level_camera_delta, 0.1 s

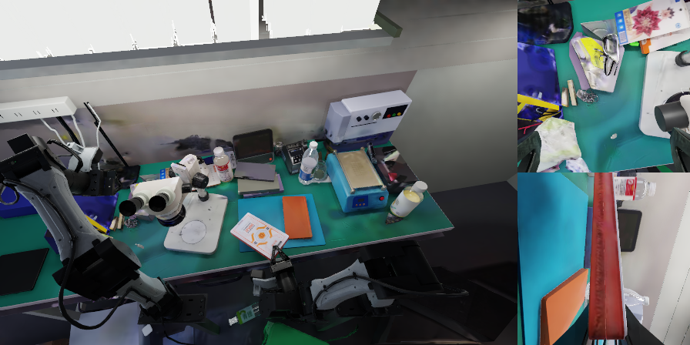R 40 757 270, -24 19 95, -14 -98 16, 15. L -471 546 389, -4 87 49, 100 2 4, 98. Camera 862, -2 78 62, 100 2 0

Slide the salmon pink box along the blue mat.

R516508495507510498485 L500500500500500500501
